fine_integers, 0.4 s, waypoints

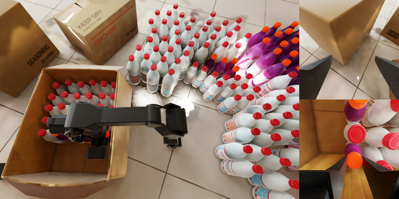R 55 -105 172, 0 2 -100, 98 -18 -1, 25. L 348 397 287, 76 0 -64, 0 -100 -1, 86. Camera -72 -260 757, 39 -8 -92, -18 -98 1
5478,-10512,17205,-24015,-20028,-143,2546,34846,39745,28701,-28442,30,-13218,8590

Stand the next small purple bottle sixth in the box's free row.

5545,-10491,17109,-23991,-20128,-135,1419,34869,39698,28763,-28437,41,-13252,8568
